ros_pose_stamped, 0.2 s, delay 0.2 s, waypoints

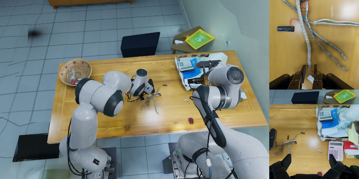R 351 -356 396, 48 1 -88, 1 -100 -1, 89. L 453 -31 30, 0 0 -100, -100 -8 0, 23. Camera -130 39 1227, 48 -2 -88, -7 -100 -2
right_pose: {position: {x: 0.3514, y: -0.3563, z: 0.3960}, orientation: {x: -0.969, y: -0.002, z: -0.247, w: 0.004}}
right_gripper: {position: 0.0892}
left_pose: {position: {x: 0.4528, y: -0.0309, z: 0.0300}, orientation: {x: -0.733, y: 0.680, z: 0.001, w: 0.001}}
left_gripper: {position: 0.0233}

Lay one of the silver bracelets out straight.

left_pose: {position: {x: 0.4550, y: -0.0291, z: 0.0160}, orientation: {x: -0.735, y: 0.678, z: 0.001, w: 0.003}}
left_gripper: {position: 0.0236}
